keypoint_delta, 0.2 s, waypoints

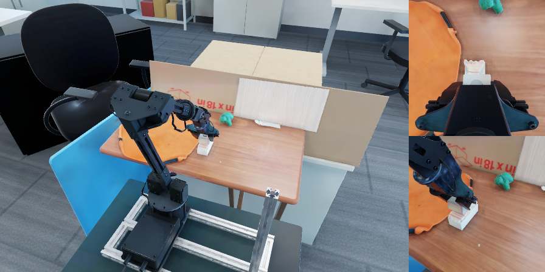R 1 546 663, 16 87 47, 95 -1 -30, 36. Camera 614, 0 64 77, 100 0 0

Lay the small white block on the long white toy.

R497507499533500489465501511
